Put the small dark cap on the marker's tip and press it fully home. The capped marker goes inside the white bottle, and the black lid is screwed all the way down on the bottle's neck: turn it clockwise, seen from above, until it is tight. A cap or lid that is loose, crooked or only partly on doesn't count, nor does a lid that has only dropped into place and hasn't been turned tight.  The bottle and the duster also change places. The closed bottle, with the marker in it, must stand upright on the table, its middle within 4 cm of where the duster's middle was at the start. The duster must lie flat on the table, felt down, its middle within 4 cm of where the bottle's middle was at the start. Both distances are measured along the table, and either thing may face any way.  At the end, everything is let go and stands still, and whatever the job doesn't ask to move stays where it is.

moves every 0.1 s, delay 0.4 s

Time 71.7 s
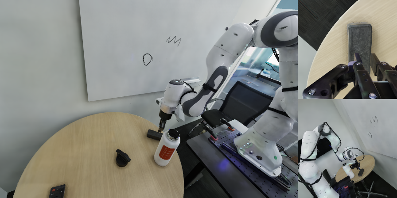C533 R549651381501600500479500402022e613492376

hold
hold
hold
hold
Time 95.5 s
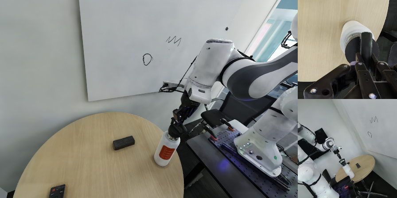C533 R554598344499600500583501556017e652465346

R500515500
R500511500500525499490
R500508500500548499490
R499506500501566498490
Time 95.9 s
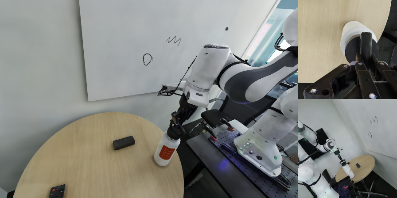C533 R554601344499600500583501556017e650465348

R499506500501574498490
R499506500501575498490
R499506499501557499490
R498505499501558499490
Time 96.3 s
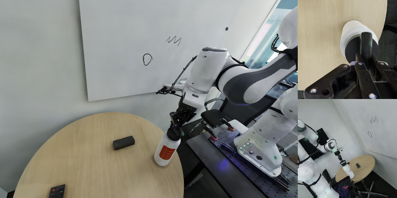C533 R554602344500600499597501525017e648466350

R498504499501564499490
R498504499501573499490
R498504499501577499490
R497504499501577499490
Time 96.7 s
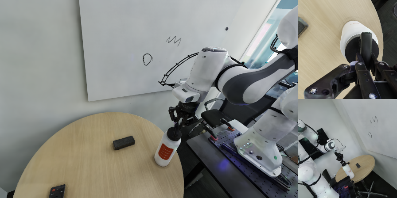C533 R554603344500600499592500461017e648466350

R497504499501557499490
R498504499501558499490
R498504499501564499490
R498504499501573499490
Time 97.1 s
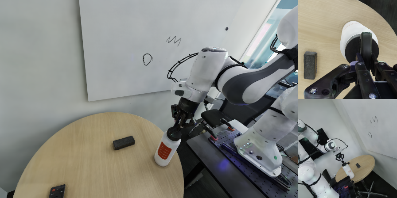C533 R554603344500600499543499410017e648466350

R498504498501575499490
R498504498501557499490
R498504498501558499490
R498504499501564499490
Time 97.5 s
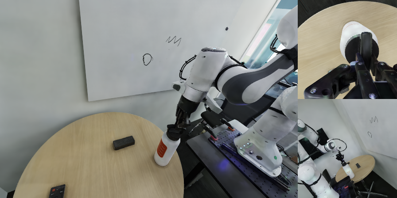C533 R554603344500600499483499401017e648466350

R499504499501573499490
R499504499501575499490
R499504499501557499490
R500505499501543499490
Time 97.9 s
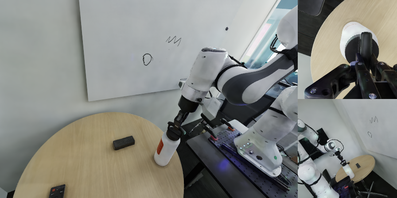C533 R554603344500600499428499430017e648466350

R501506499501534499490
R501507499501531499490
R502509499501530498490
R503510499501530498490
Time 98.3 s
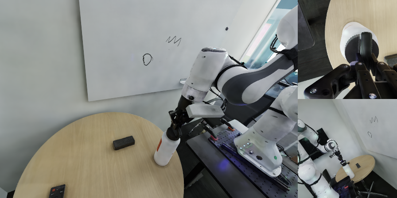C533 R554603344500600499401500488017e648466350

R503510499501529498490
R504511499501529498490
R504512499501529498490
R504512499501529497490
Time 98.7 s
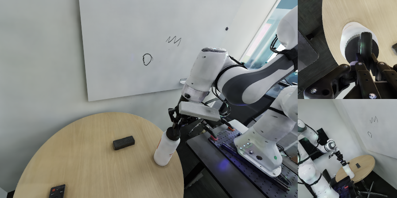C533 R553603344499600498402500517017e648466350

R505512500501529497490
R505512500501521497490
R505512500501513497490
R505512500501507497490
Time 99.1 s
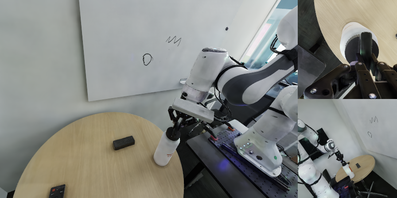C533 R553603344499600498409500541017e648466350

R506512500501504497490
R506512499501503497490
R506512499501503497490
R506512499501502497490
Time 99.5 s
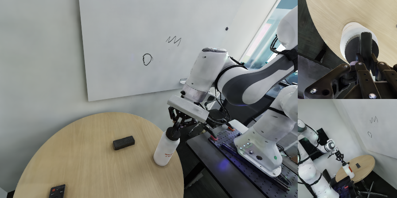C533 R553603344499600498416500555017e648466350

R506512500501502497490
R503501500501501498490
R500491500501500498490
R500482503
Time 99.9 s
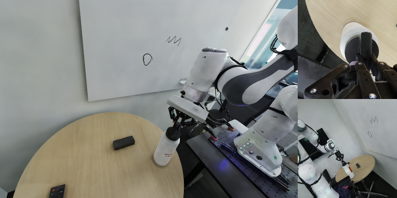C533 R553603344499600498417500555017e648466350

R500473506
R498467519
R495463532
R492468551
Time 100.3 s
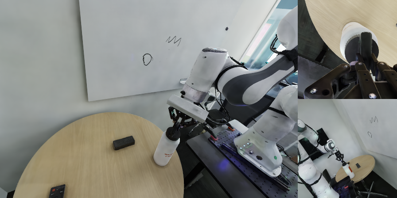C533 R553603344499600499417500556017e649466349

R490475565
R489483574
R488488577
R488495568
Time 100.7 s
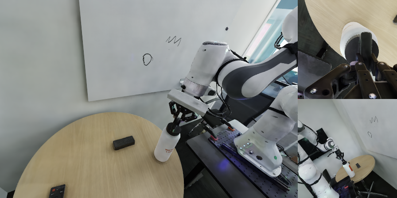C533 R552597351499600500417499556017e651465349

R488501559500499497490
R489508540500498497490
R491512525500498497490
R492513513500498498490
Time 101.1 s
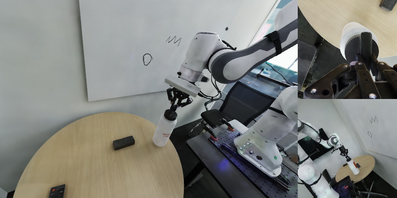C533 R550594373498600500418498557017e650465353

R492512507
R491508506
R491505507
R492502507
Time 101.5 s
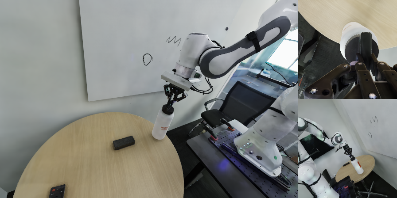C533 R550598382500600499418500557017e646467358

R492501507
R492500507
R493500507
R493501507
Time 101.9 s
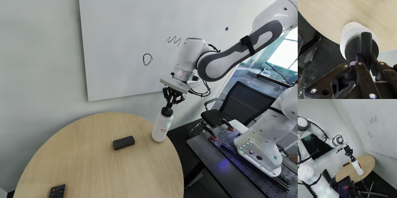C533 R549601382500600498417501556017e644468361

R493501507
R494501506
R494501506
R496502505
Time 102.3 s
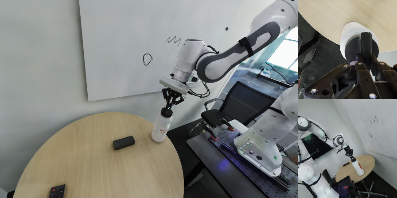C533 R549603382500600498417501555017e643468361

R497502505
R497503505
R498503504
R498503504
R498503504
R498503504
R498503504
R498503504
R499503503
R499503501
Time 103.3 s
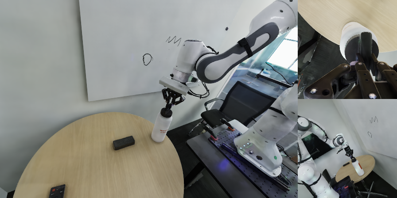C533 R549603382500600499417501555017e643468362

R499503501
R500502501
R500502501
R500502501499500499531
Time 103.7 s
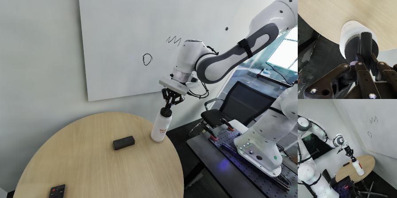C533 R549603383500600500417499556017e643468362

R500502501499500499531
R500502500499500499531
R499501500499500500522
R498499499500499500513
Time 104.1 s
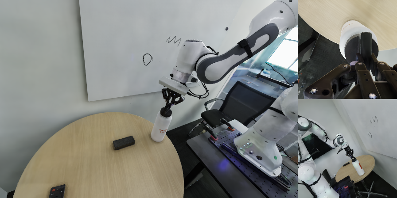C533 R549603383500600500417499556017e643468362

R498497499
R499497499
R500498498
R501498498
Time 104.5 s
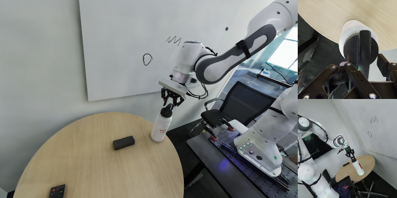C533 R549604383500600500417500556048e642469363

R502499499
R502499499
R502499500
R502499500
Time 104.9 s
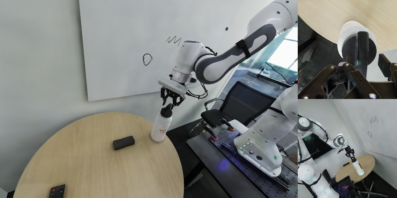C533 R548604383500600500417500556048e642469363

R502494500
R502489500
R502475500
R503462499
R504451498
R504445497
R505452496
R505462496
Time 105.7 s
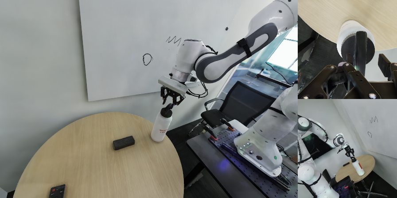C533 R548600384500600501417499555048e644468361

R505478496
R505490496497500500500
R504497496496500499500
R504499496496501499500
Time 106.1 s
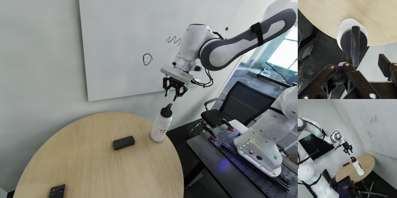C533 R547586384500600503417498555048e649466355

R504499496496501499500
R503499496497501500500
R502499498
R501498499
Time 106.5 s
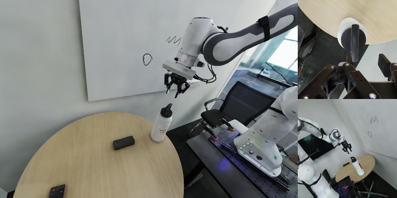C533 R548584384500600503417498555048e652465354

R501498499
R501498499
hold
hold
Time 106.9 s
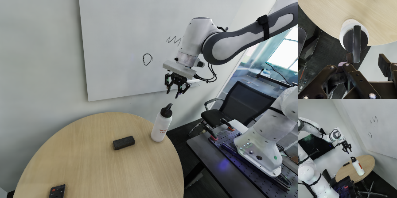C533 R548584383500600500417500556048e652465353

hold
hold
hold
hold
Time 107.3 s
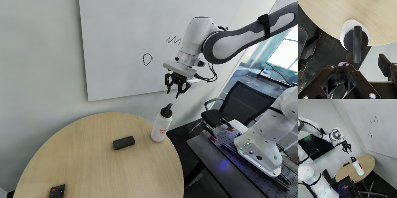C533 R548583383500600500417500556048e652465353

hold
hold
hold
hold
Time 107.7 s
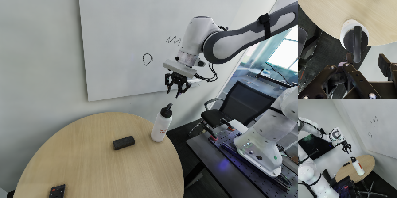C533 R548583383500600500417500556048e652465353

hold
hold
hold
hold
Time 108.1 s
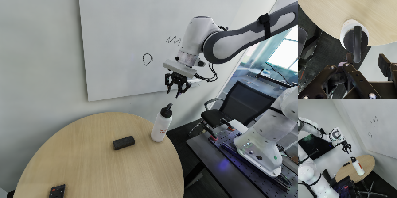C533 R548583383500600500417500556048e652465353

hold
hold
hold
hold
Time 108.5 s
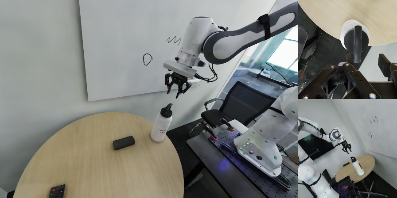C533 R549584383500600500417500556048e652465353

done
